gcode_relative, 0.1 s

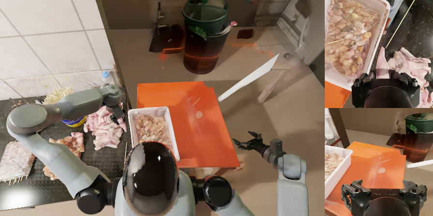R 298 -459 237, 74 33 -59, 38 -92 -3, 102. L 423 210 165, -1 0 -100, -50 87 0, 31. Camera -91 -23 1201, 51 -1 -86, -3 -100 0

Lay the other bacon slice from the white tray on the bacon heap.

T2 G91 G1 X7.8 Y9.1 Z2.8 A0.0 B-0.2 C3.7 S27.3
